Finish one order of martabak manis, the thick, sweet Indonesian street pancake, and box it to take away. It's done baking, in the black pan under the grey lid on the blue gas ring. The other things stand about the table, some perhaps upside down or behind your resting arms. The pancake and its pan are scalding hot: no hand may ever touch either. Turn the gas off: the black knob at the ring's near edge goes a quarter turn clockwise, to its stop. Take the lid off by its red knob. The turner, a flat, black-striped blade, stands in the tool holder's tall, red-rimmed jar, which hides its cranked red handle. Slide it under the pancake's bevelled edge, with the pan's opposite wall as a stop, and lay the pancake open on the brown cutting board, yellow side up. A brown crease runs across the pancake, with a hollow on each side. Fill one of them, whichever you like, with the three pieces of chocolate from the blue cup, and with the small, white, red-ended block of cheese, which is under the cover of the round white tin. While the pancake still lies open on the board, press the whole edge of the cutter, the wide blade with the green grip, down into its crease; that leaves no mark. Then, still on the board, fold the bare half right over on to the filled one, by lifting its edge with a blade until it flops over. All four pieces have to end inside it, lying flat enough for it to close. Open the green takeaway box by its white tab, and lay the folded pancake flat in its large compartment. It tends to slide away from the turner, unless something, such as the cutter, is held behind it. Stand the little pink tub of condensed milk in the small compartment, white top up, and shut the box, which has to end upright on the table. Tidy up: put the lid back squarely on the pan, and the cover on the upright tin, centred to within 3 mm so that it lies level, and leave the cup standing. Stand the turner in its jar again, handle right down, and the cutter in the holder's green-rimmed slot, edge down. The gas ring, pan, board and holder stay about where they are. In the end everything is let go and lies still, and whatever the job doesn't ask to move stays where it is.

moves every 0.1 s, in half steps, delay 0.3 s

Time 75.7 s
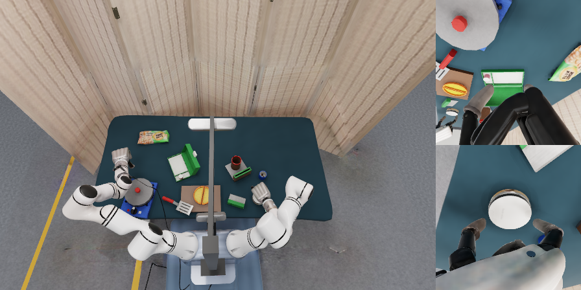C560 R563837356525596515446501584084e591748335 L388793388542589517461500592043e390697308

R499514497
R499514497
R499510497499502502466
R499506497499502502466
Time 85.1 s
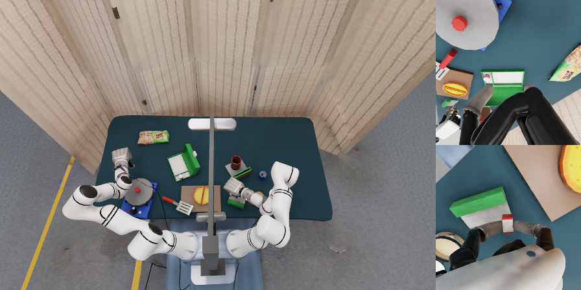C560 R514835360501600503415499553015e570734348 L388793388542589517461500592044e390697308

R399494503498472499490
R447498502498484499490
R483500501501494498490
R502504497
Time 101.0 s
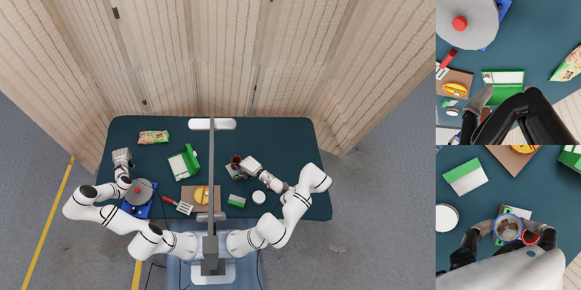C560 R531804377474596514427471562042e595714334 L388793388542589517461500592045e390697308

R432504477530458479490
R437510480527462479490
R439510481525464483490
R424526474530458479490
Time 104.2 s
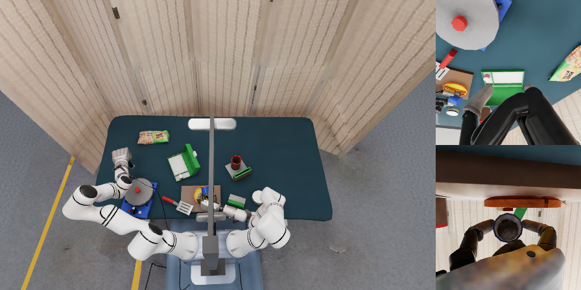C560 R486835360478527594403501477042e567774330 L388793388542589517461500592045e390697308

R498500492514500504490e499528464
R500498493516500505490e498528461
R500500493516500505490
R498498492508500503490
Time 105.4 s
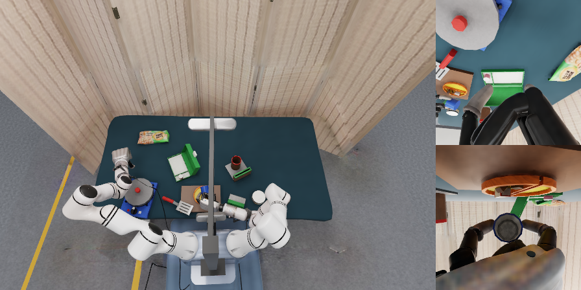C560 R485827359479542588403499477042e573766335 L388793388542589517461500592045e390697308

hold
hold
R526488507486510510490
R549474516474520519490
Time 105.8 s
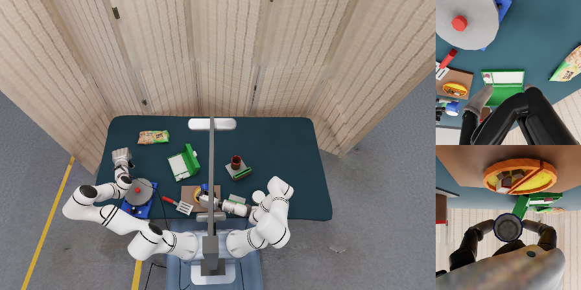C560 R486826360479545587403500477042e576760338 L388793388542589517461500592045e390697308

R581460532462532531490
R602456537451542538490
R608466541452544536490
R601478539453540534490
R593486536459536531490
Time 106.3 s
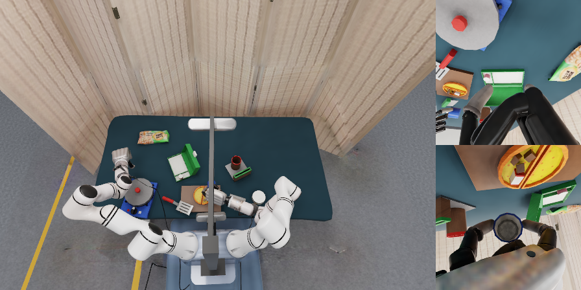C560 R500820364485565574403476501042e585755336 L388793388542589517461500592045e390697308

R587490535464534527490
R586496532460536530490
R590496533458538530490
R592500534458536530490
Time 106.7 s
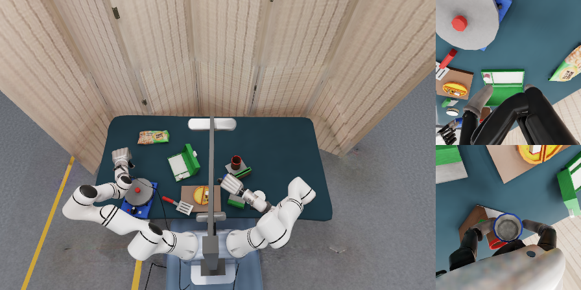C560 R518817371483583553416460536042e595747331 L388793388542589517461500592045e390697308

R589502534459534529490
R586508532461532525490
R583510530464532524490
R597528534455538531490
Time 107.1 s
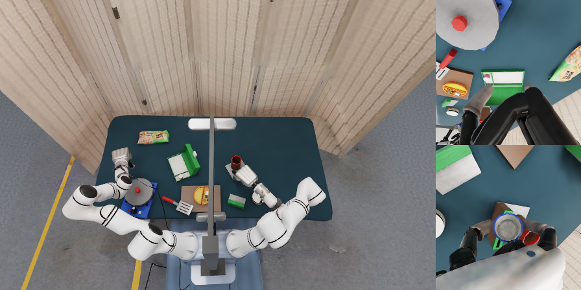C560 R536816377472591530440460569042e601739328 L388793388542589517461500592045e390697308

R612542539446544537490
R617566540447542533490
R604582534452538529490
R567586518465524518490
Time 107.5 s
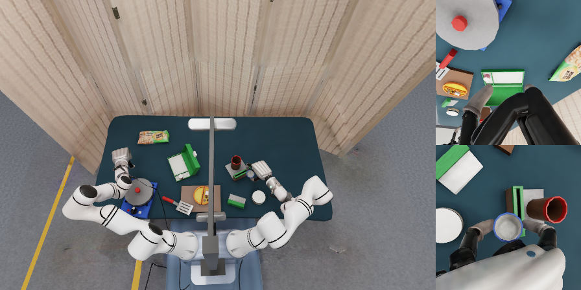C560 R555821385453588508472477593042e603734326 L388793388542589517461500592045e390697308

R535580508480510509490
R507552500492502505490
R501532494
R498512496
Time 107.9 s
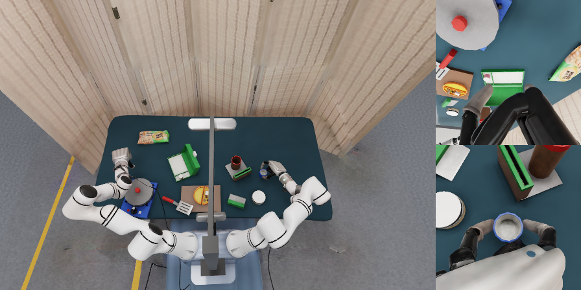C560 R570836391439580498494498600042e602738327 L388793388542589517461500592045e390697308

R499504497
hold
hold
hold
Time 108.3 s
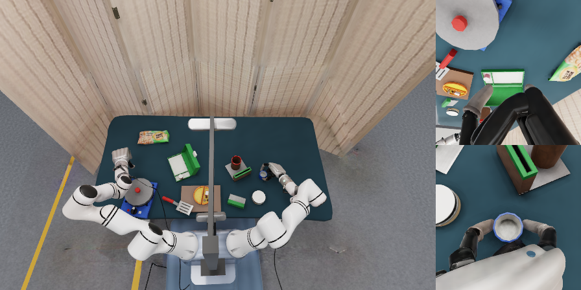C560 R571840391440580497494499600042e601743327 L388793388542589517461500592045e390697308

hold
R498500499498500499537 L532512494498508499500
R498500499498500499537 L562522487498514496500
R512484500500500500522 L597538485495522492500
R526466504500500500506 L612544487495526490500
R532458506 L621548488493528489500
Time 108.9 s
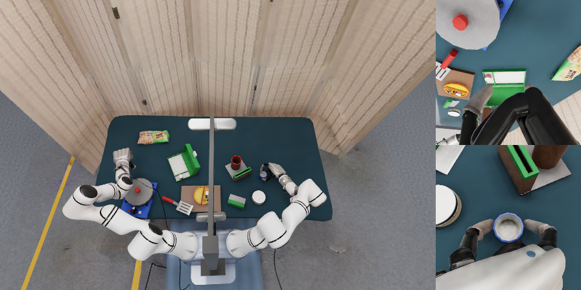C560 R570840390440580496493500600065e602741327 L394795387544589514466502594045e390699309

R527458505 L620550490495528490500
R514474504 L626552487495528490496
R505488503 L629554481493528489500
L635554476493528489500
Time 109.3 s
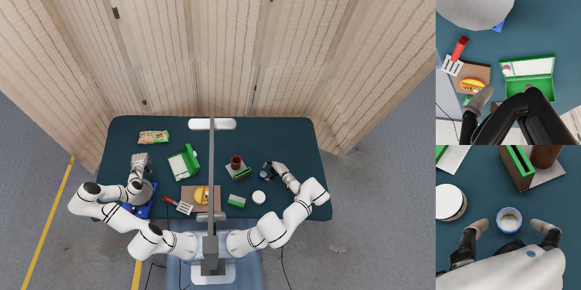C560 R576833390439579496494500600067e603737326 L416805384551586502484507598045e390706315

L636552471494526491500
L638546463494526491500
L643542455493528489500
L641536447493528489500
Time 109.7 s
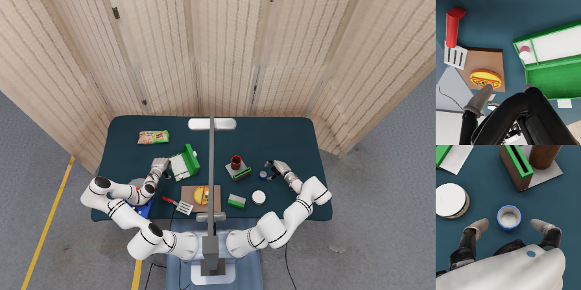C560 R576832390440580496493500600067e603735326 L443815380556582488503512599045e394717325

L636532443493528489500
L633528441495528490495
L630524439494528491495
L629524441492528490500
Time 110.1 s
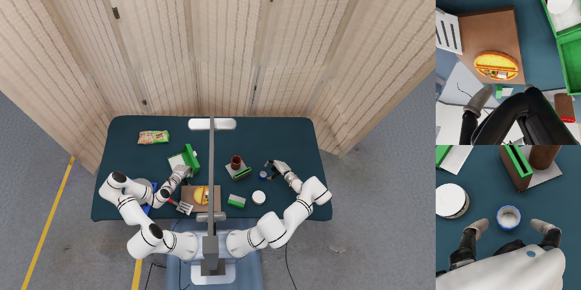C560 R576832390440580496493500600067e603735326 L471823370559576473523516596045e404729335

L625524446493528489500
L627530452495528490500
L631536456495528490500
L615532463494524491500
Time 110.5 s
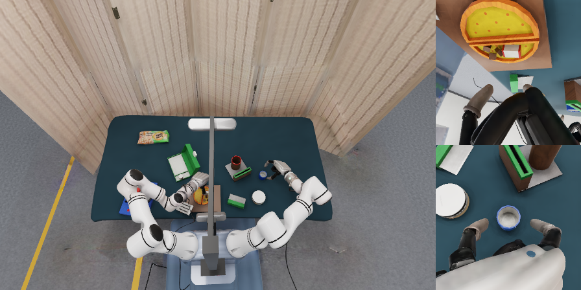C560 R576832390440580496493500600067e603735326 L496828359557571459542517589042e417739341

L596528468494520491500
L551514482498512496500
L518504490
hold
